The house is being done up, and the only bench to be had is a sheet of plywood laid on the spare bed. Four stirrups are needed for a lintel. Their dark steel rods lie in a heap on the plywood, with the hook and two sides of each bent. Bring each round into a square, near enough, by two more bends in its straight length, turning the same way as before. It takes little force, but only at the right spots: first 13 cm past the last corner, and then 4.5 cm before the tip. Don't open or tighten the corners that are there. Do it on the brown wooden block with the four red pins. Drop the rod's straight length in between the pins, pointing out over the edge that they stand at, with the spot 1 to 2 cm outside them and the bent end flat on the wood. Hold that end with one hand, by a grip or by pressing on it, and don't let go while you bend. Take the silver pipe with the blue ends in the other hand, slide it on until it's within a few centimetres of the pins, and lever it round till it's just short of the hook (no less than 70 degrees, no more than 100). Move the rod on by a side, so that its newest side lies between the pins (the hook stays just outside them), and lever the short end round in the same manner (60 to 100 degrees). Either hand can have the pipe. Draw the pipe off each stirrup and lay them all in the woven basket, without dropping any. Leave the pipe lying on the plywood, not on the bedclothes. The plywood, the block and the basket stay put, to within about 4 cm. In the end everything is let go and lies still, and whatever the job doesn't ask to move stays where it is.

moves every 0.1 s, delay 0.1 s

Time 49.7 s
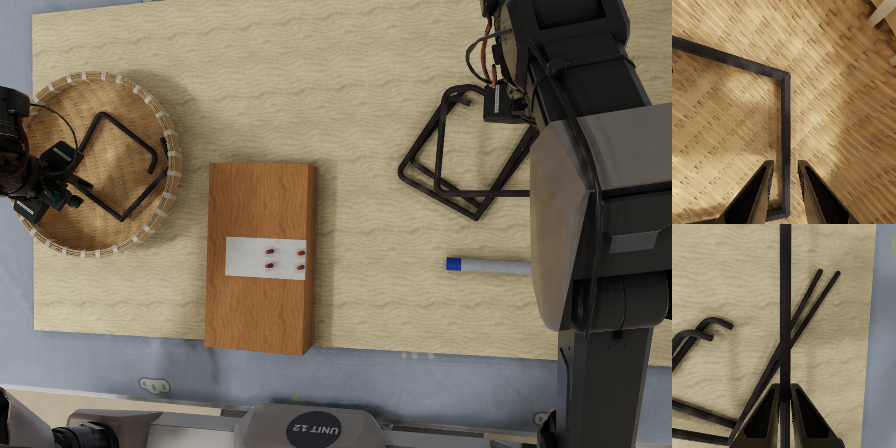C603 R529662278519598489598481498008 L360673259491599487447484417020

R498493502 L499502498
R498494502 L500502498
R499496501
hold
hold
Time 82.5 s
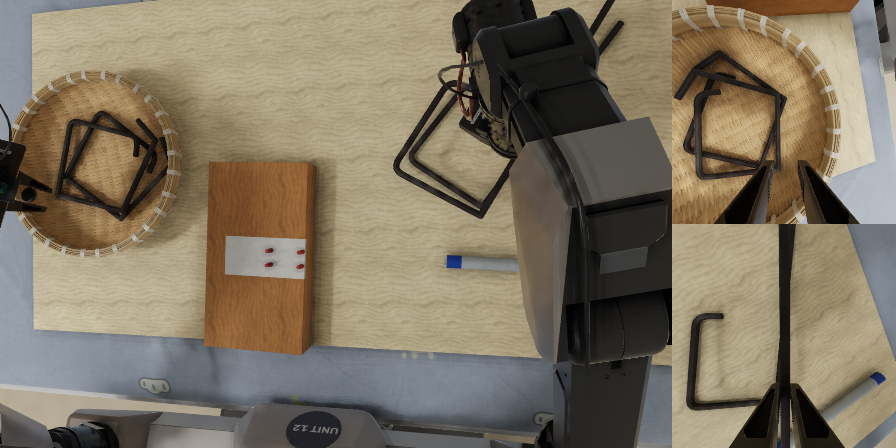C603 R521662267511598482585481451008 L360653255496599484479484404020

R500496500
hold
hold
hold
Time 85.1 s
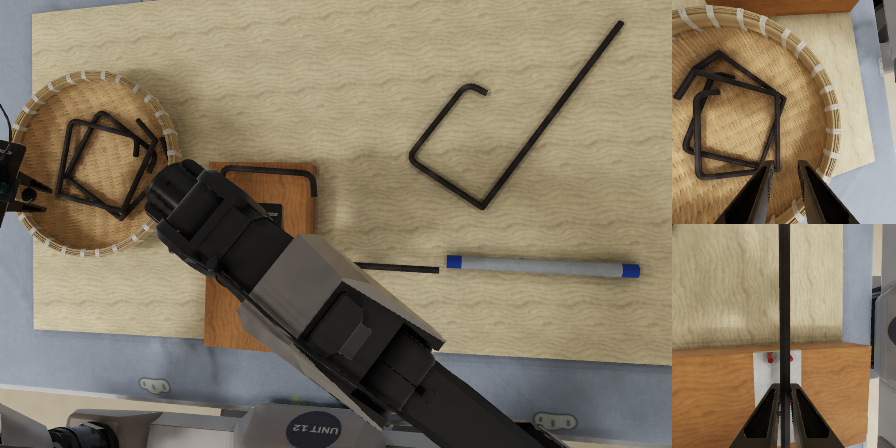C603 R445661234492598481496480402008 L360653255496599484479484404020

R499502501
R499502500
R499502500
hold
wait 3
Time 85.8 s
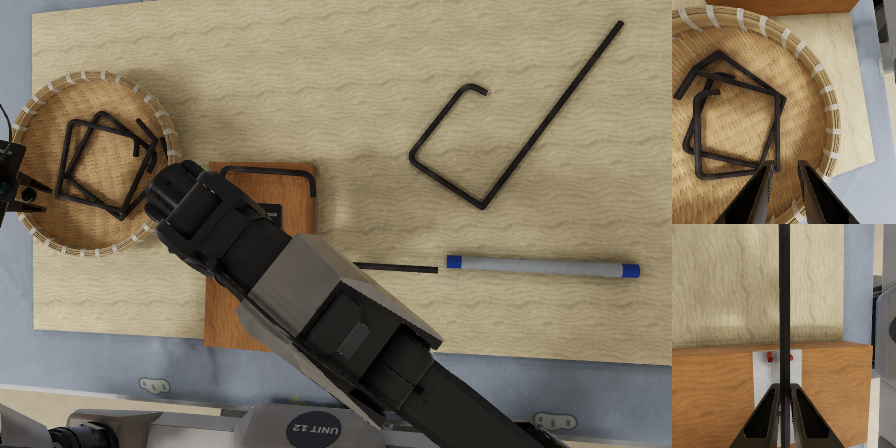C603 R445661234492598481496481402008 L360653255496599484479484404020

hold
R499501501
R499502502
R500507502
R501510501
R502513500
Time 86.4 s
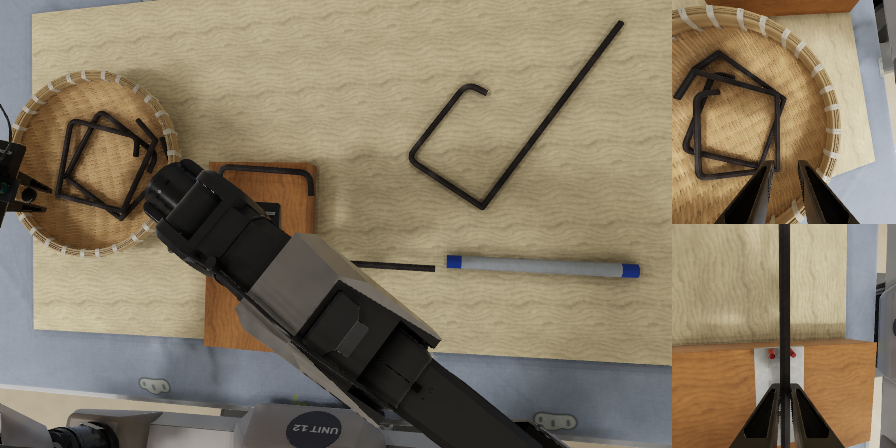C603 R444663234491598482496481402008 L360653255496599484479484404020

R502515500
R502512500
R503509500
R503504500499499499519
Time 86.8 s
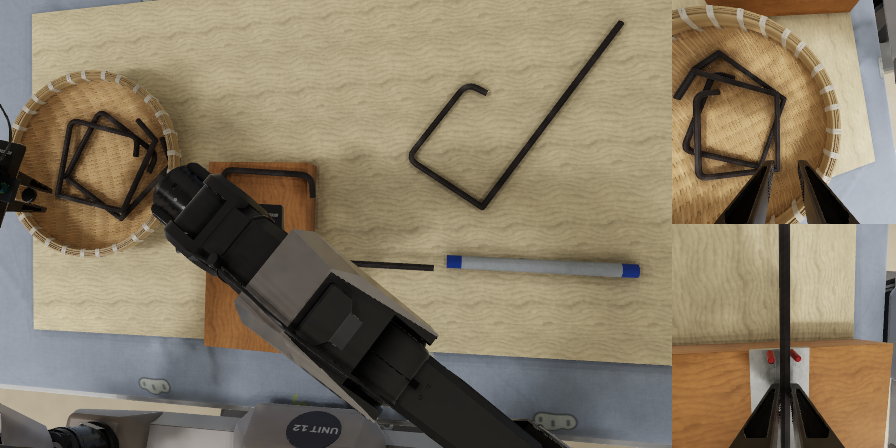C603 R444667234492598481497481402008 L360653255496599484479484404020

R502501500499499500519
R502499501500500500513
R503498500
R503487499
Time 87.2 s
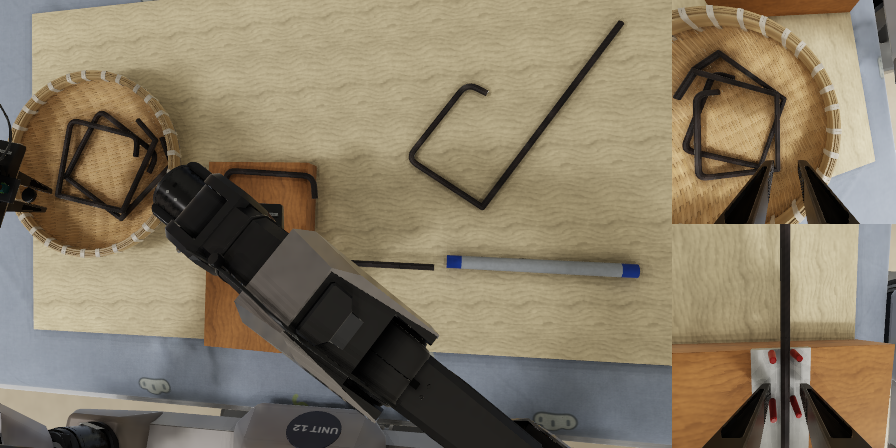C603 R444666234491598482498481402025 L360653255496599484479484404020

R502478500
R509477501500493500500
R515481499502486501500
R529491497503476500500
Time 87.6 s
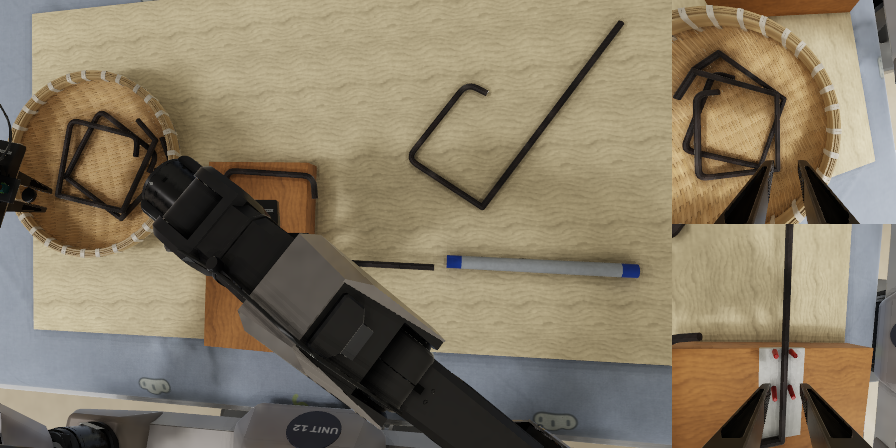C603 R447658235493598482507483402025 L360653255496599484479484404020

R538496498504469501500
R544498497504467500507
R547498499504467500507
R547498498504466501507
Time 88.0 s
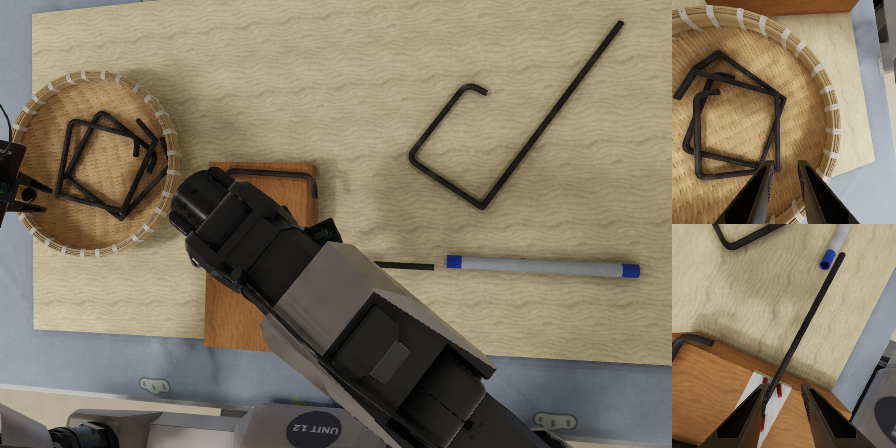C603 R459657233498599486550489414030 L360653255496599484479484404020

R547498498504466501500
R547498498505466501505
R546498498505466501500
R546499497504467501500
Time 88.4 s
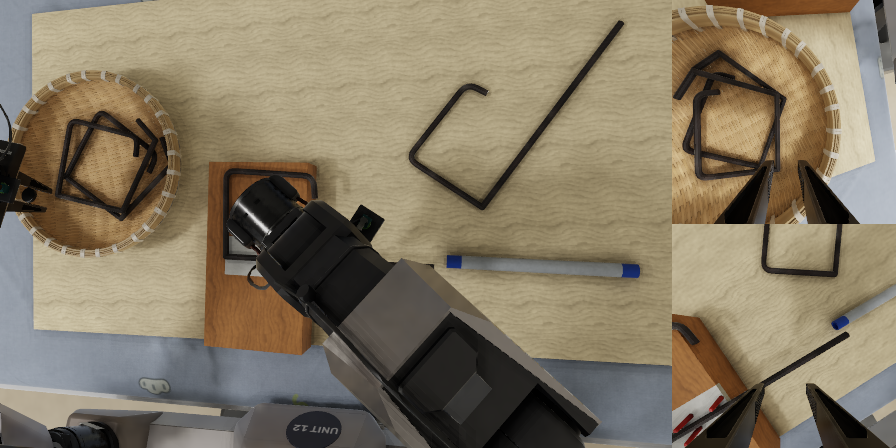C603 R478657233501600494591497459038 L360653255496599484479484404020

R545500497503467501500
R544502497503466501500 L513500497
R543504497502466500500 L526500493500498500500
R542505496501467500500 L547500488500498500500
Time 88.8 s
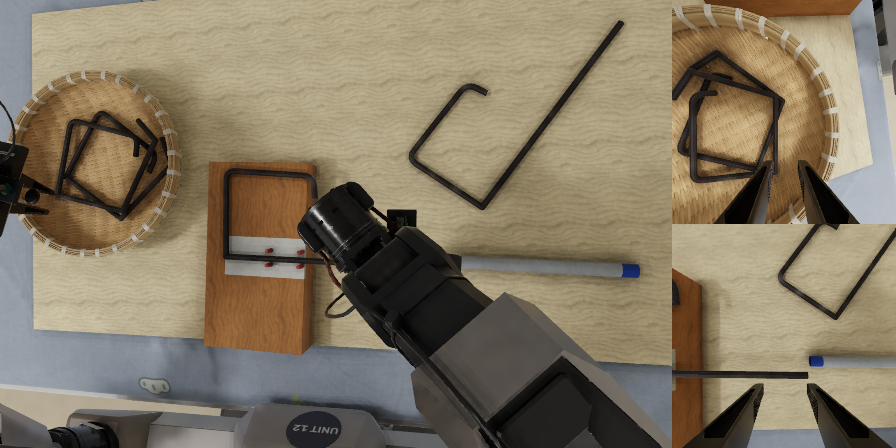C603 R493658233501600499599500513038 L364654253496598482481482403020

R541506496500467500500 L559499486501498500500
R540507496500467500500 L568499483501499499500
R539508496500467500500 L570499482500499499500
R539508495499467499500 L572500482500499499505
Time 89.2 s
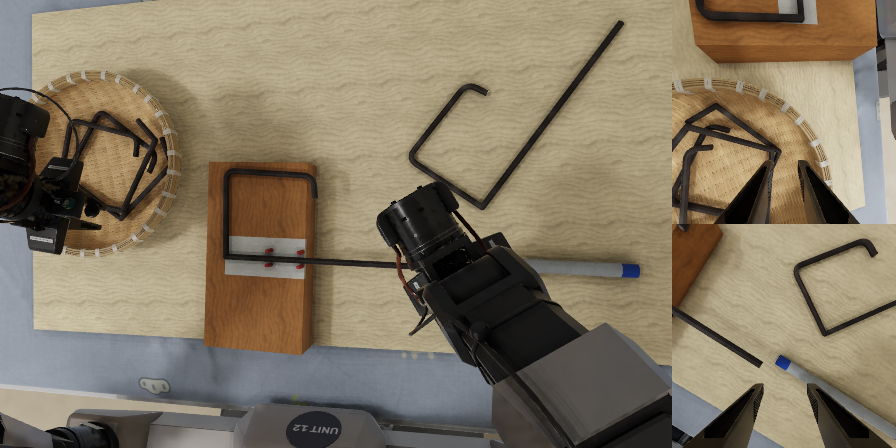C603 R507661233499600500578500563038 L388654247497598482489482402020

R539509495499468499500 L572501482500498499505
R538509495499467499500 L572502481500499499500
R538509495499467499500 L571503481499499499500
R535509495499471499500 L567505482499499499500
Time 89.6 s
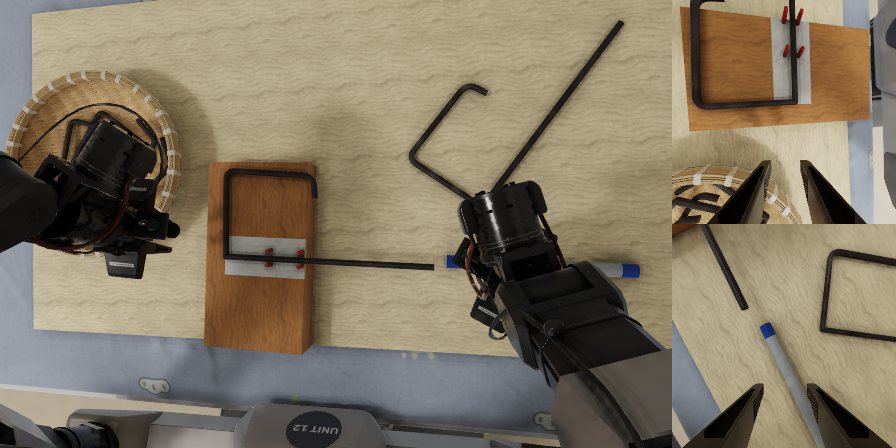C603 R521664233499600500534500594038 L416653240499598482495482402025

R533508495499474499500 L562508484499499499500
R524507495499481499500 L546507488
R517505496499490500500 L532506492500500500500
R508504496498495500500 L515504496
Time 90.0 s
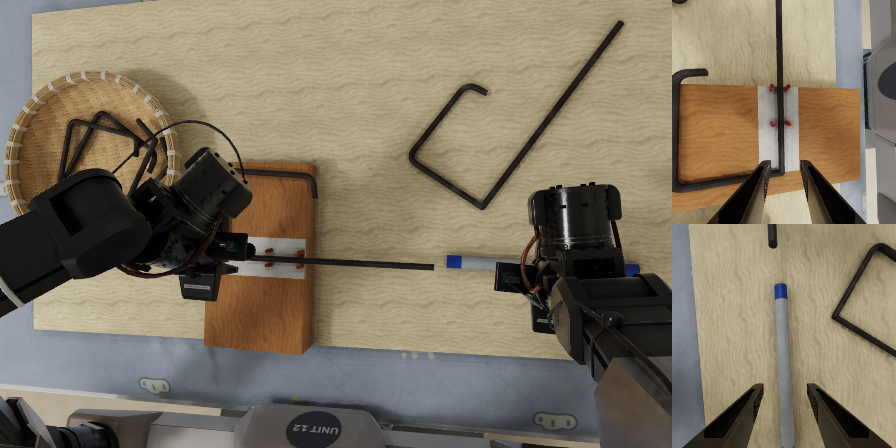C603 R530665233500600501505499600038 L434655235500598480496480402025

R504503496 L506502499
R502502496
R502502496 L501499501
R501502497 L501499502
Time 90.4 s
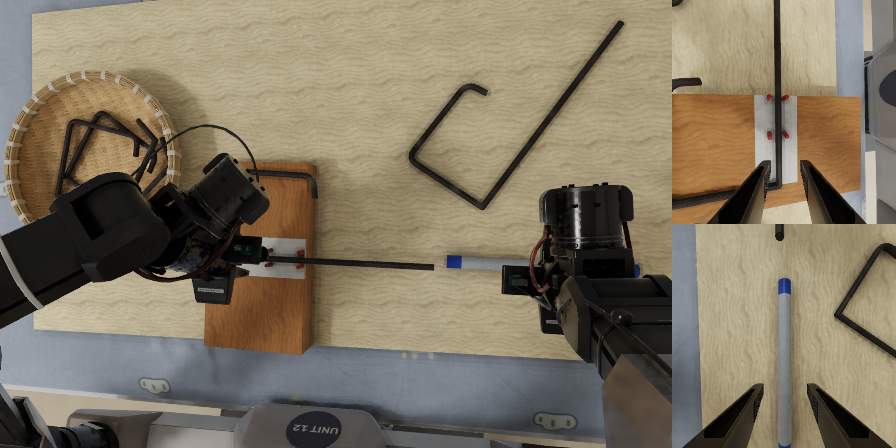C603 R531666233500600501503499600038 L436656235500598480496480402025

R501502497 L501499502
R501501497
hold
hold
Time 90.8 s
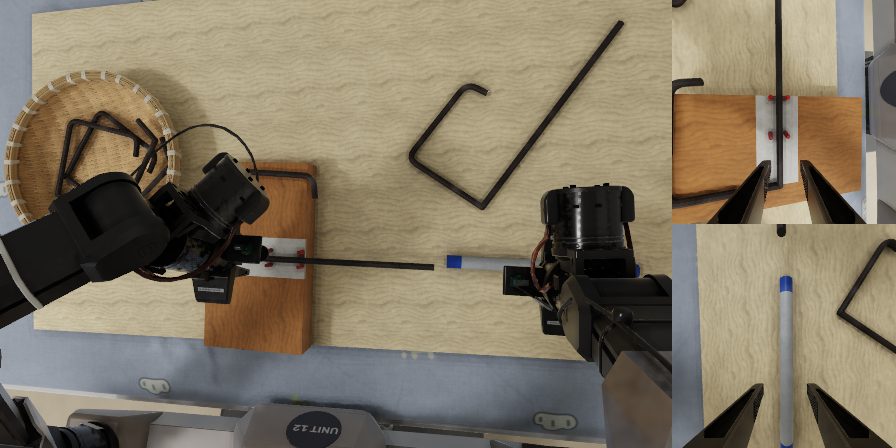C603 R531666232500600500503500600038 L436656235500598481497481402025

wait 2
R499509501 L500508499
R499518502 L499516499
R498524500 L497522497
R498526499 L496524497
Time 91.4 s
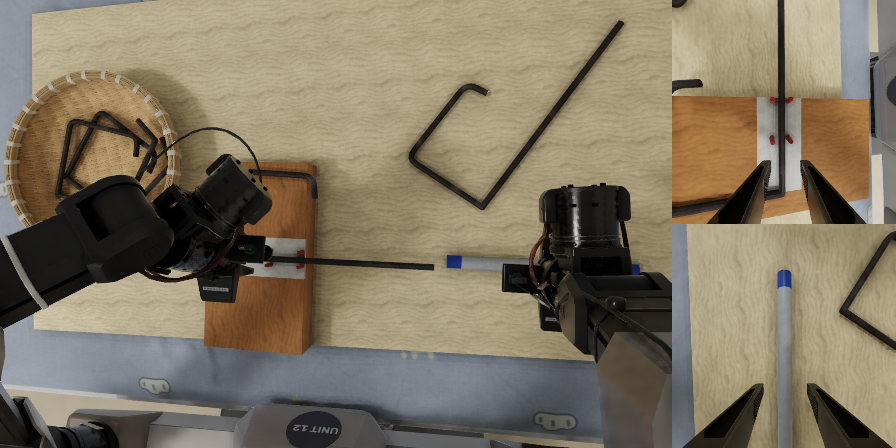C603 R531671233500600501503499600038 L436660235501598482497482402025

R498523499 L497521497
R499520498 L498518498
R500514499 L499514499
R500510499 L498510499
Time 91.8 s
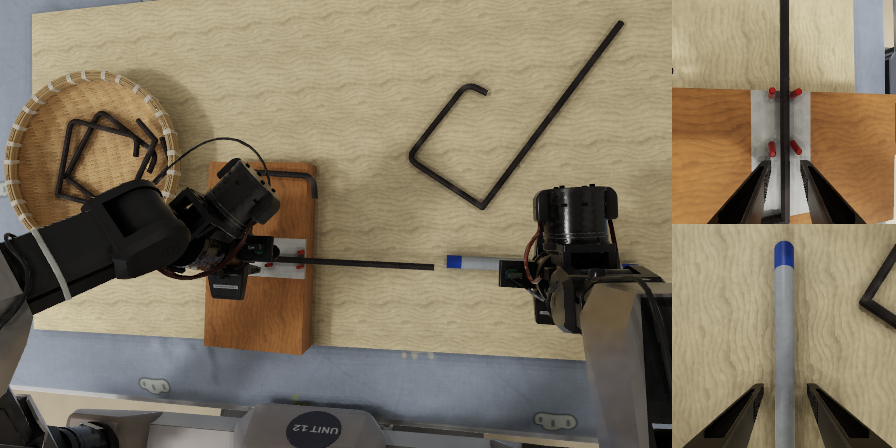C603 R531678232500600499503501600038 L436667235500598482497482402025

R499505500500500500462 L499506498499500501475
R499502500500500500462 L499504498499500500475
R499500501500500500477 L499503498499501500489
R499500500500500500483 L499503499499500500493
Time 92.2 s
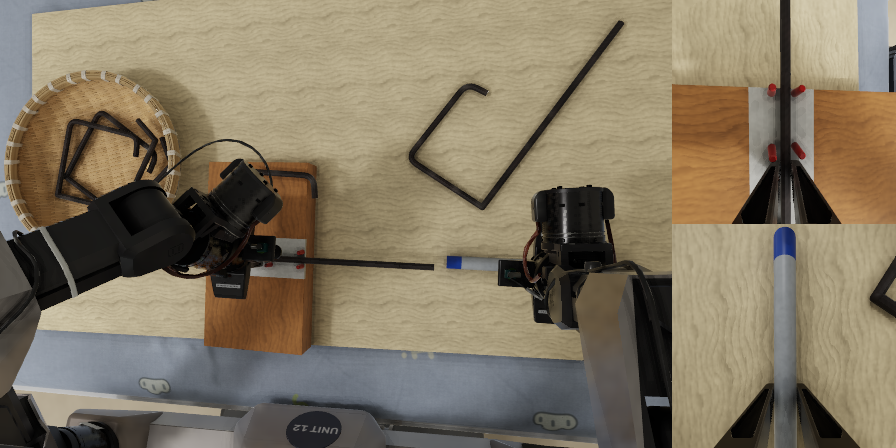C603 R531680232500600499503501600018 L436668235500598482497482402008

R499500500500500500483 L499503499499500501493
R499500501500500500483 L499503499499500501493
R500487499 L499502499
R500473498 L499501499
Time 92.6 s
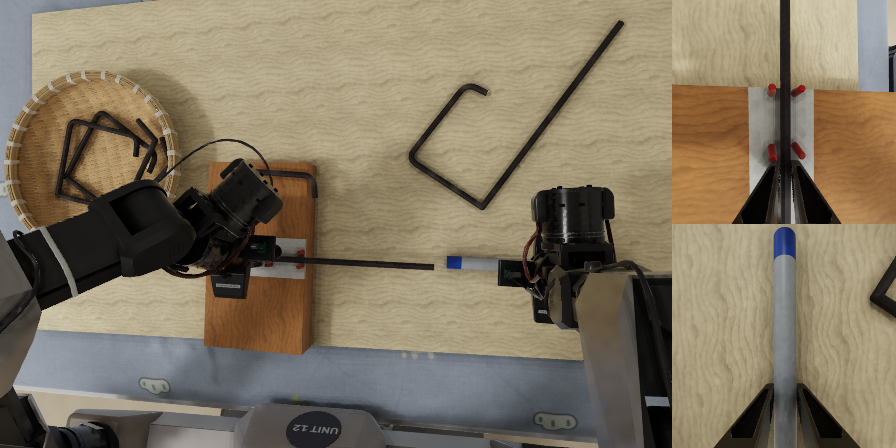C603 R531679231500600497503503600018 L436668235500598481497481402008

R500467502
R500468508505500500490
R500480507504500500490
R500491505503500501490
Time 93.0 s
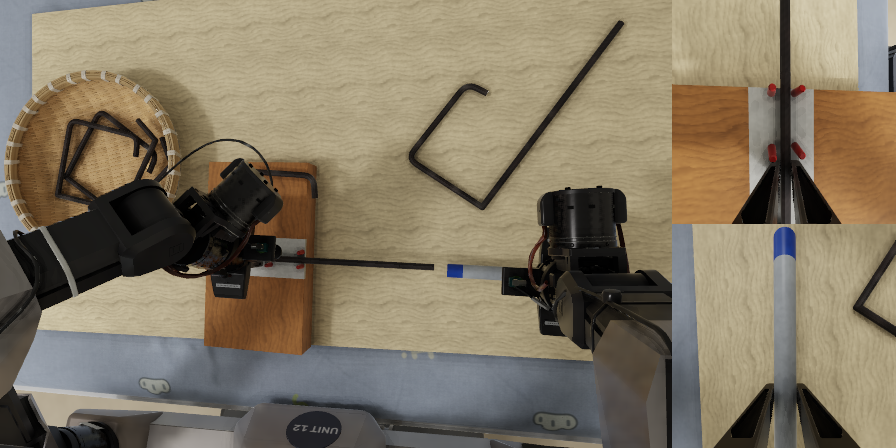C603 R531670230500600497503503600018 L436668235500598481497481402008

R500497504
R499498502
R499498502
R499498502
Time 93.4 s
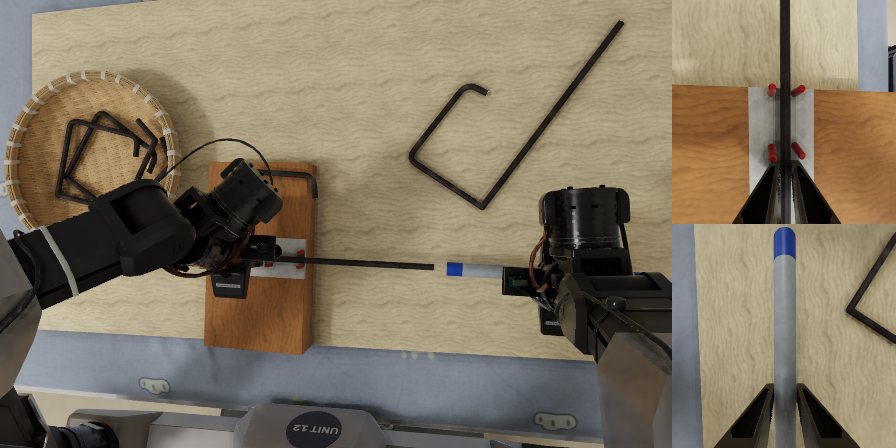C603 R531669231500600498503502600018 L436668235500598481497481402008

R499498502
R500499502
hold
hold
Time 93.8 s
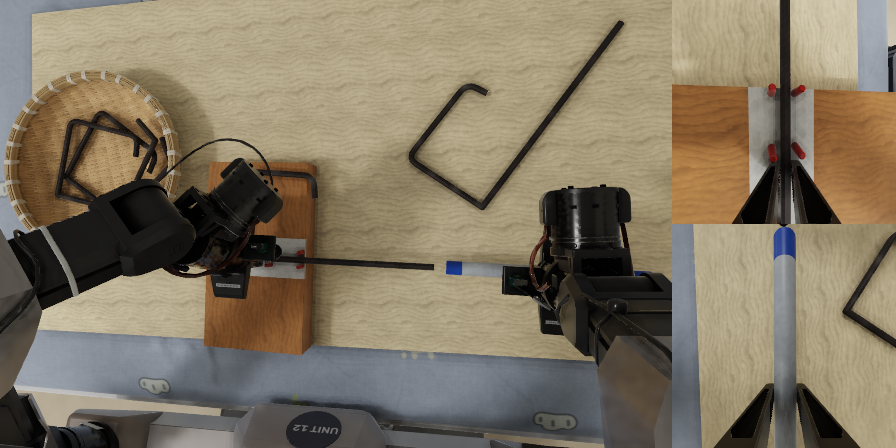C603 R531668232500600499503501600018 L436668235500598481497481402008

hold
R496501500
R493501500
R486501500
R481501500
R471501501
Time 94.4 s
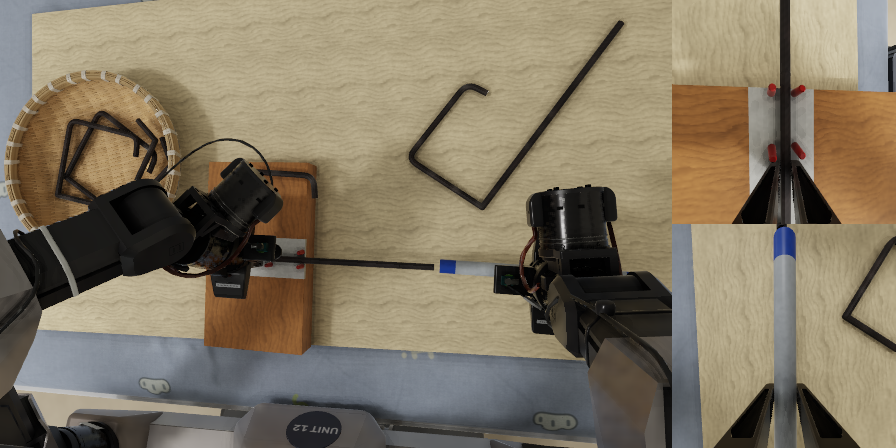C603 R527668232500600499504501600018 L436668235500598481497481402008

R465501501
R454501502
R448501502
R445501502500497501490
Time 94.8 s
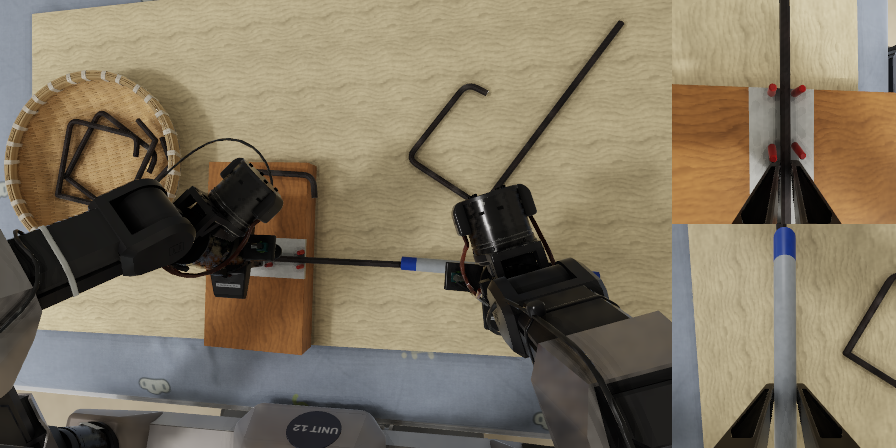C603 R511668232500600499505501600018 L436668235500598481497481402008

R446501502500497501490
R455502501
R462502501
R473502500
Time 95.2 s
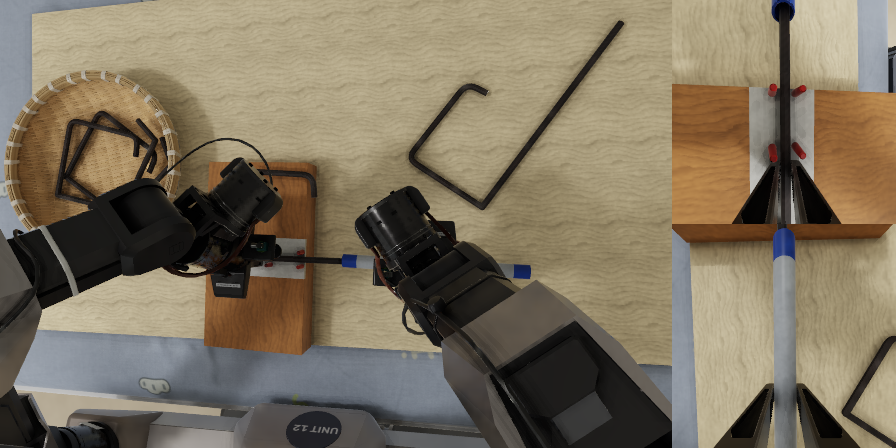C603 R494668233499600500504500600018 L436668235500598481497481402008

R480502500
R491502506500493500490
R497502512501488500490
R498501520503483500490
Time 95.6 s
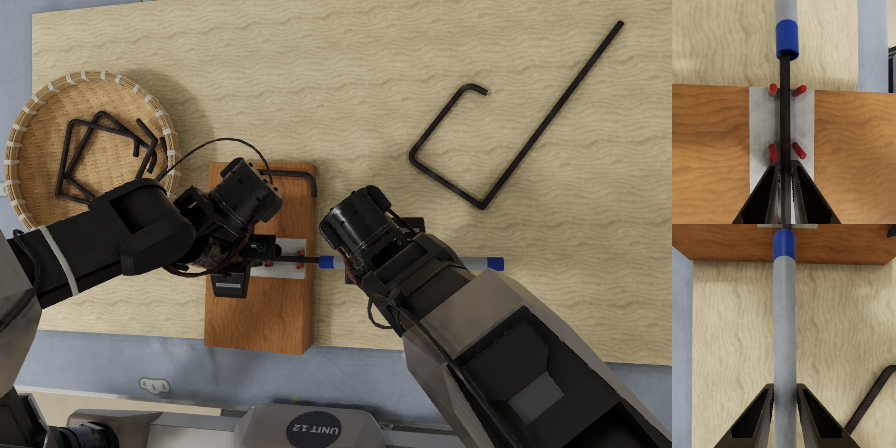C603 R489668234499600500497500600018 L436668235500598481498481402008

R496501526504478500490
R494501527503478500490
R493501527503478500490
R490501527503477501490
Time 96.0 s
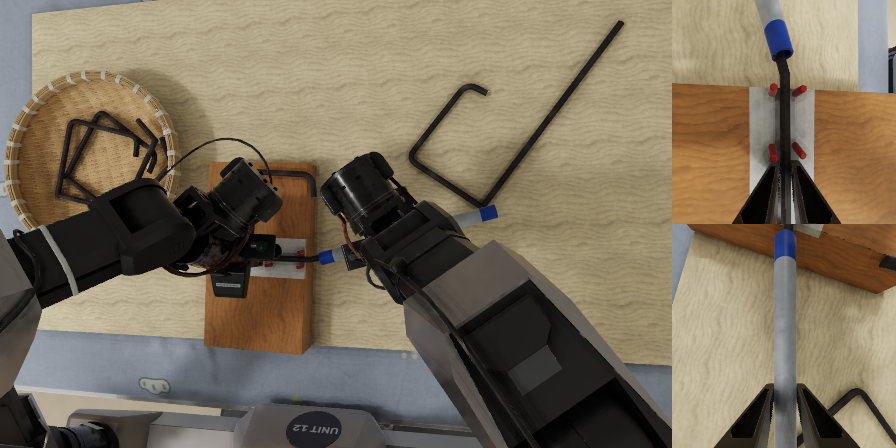C603 R487668244498600504468495595018 L436668235500598481498481402008

R488501526503477501490
R486502524502477502490
R484501523502477502490
R482501521502477502490
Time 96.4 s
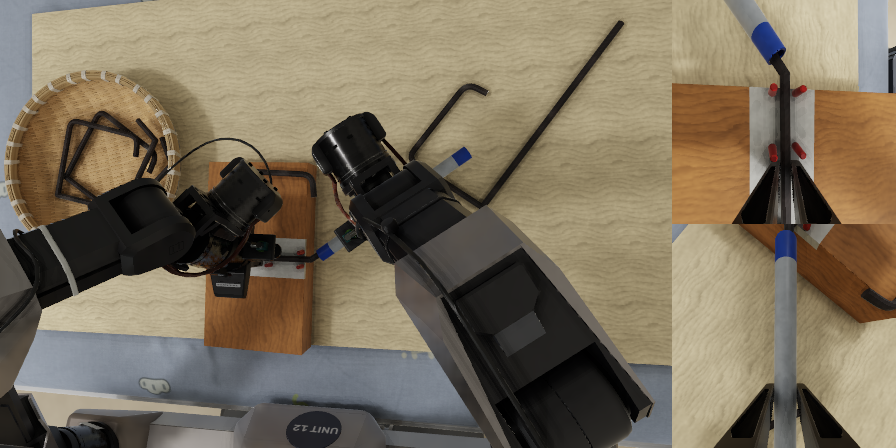C603 R481668255493600507436490576018 L436668235500598481498481402008

R480502520503477502490
R478502518502477502490
R477502516502476502490
R476502514502477503490
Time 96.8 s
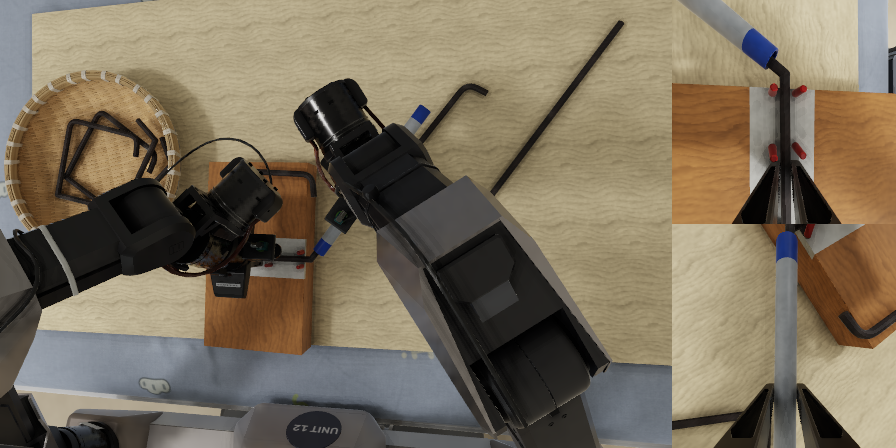C603 R474668262487599507417486555018 L436668235500598481498481402008

R476502511501478502490
R478502508501481502490
R480502505501483502490
R485502503501488501490
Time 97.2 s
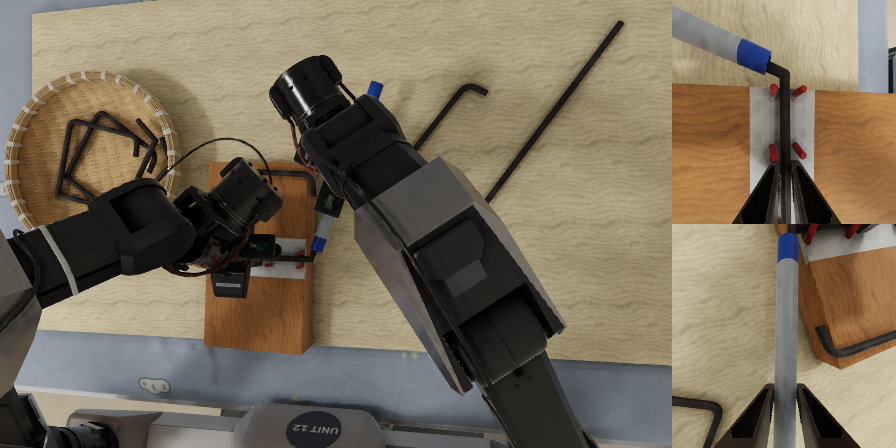C603 R465668267482598504406481527018 L436668235500598481498481402008

R489502501500491500490
R493502500500495500490
R496502499
R497501498
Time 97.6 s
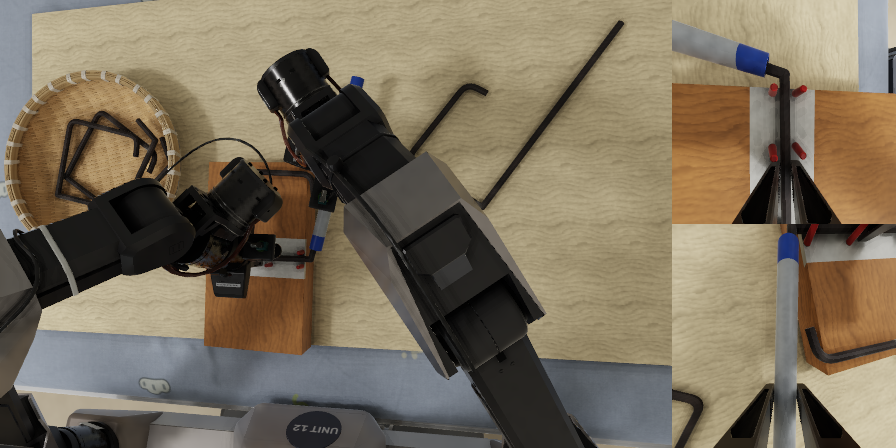C603 R463668267481598502404481522018 L436668235500598481498481402008

R497501498
R497501498
R497501498
R497501498
R498501498
R498501498
hold
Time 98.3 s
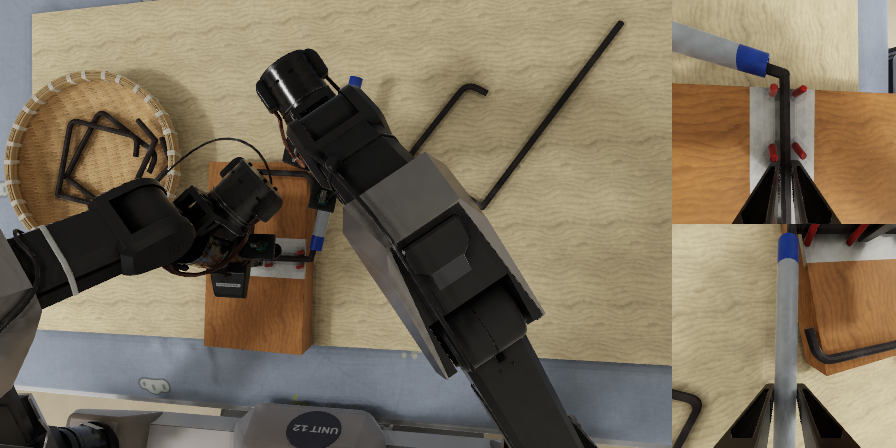C603 R463668267481598503404481520018 L436668235500598481498481402008

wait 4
R502494499499502501490 L500492499
R504489498498505501490 L500484499500501499493
R504483500499504500490 L500478500
R504477503 L501474501
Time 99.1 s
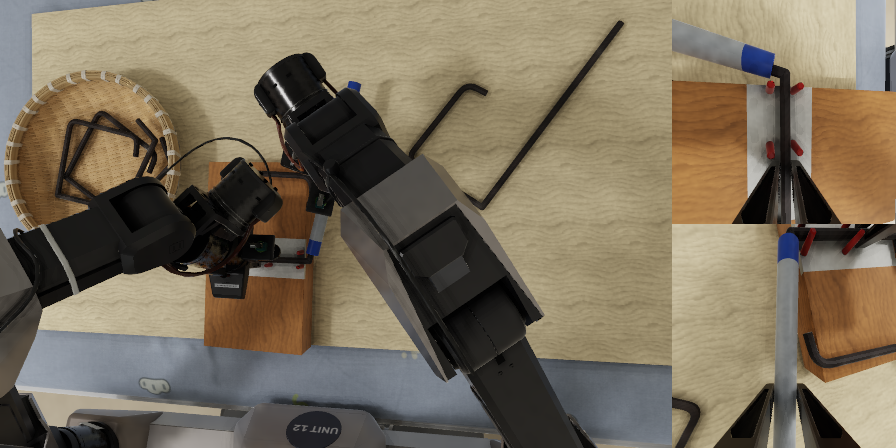C603 R462667265481598500404481523018 L435666234499598479498479402008

R510480502501508500490 L499478501502506499493
R517487500501514501490 L498485501502512499493
R525491496501519500490 L497489501502518498493
R529492494502523500490 L495491501502521498493
